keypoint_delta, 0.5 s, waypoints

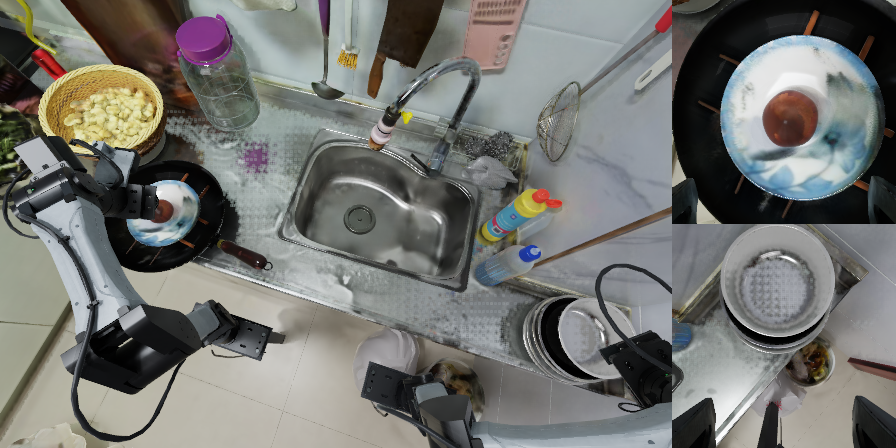R 437 500 -35, 42 89 17, 41 -2 -91, 68. L -434 599 290, -18 89 43, 98 21 -1, 85. Camera 819, 0 93 36, 100 0 0

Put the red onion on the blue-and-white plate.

done
